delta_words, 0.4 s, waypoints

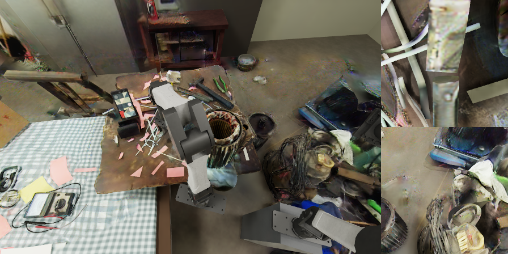R 596 517 281, 45 66 60, 80 -1 -60, 47. L -136 660 391, 1 100 7, 76 4 -65, 15. Camera 728, -1 84 54, 100 1 0

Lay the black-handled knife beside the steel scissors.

R right 0 tipaway 0 close 1 L right 57 up 33 away 87 tipaway 11 cw 29 tipleft 1 close 15
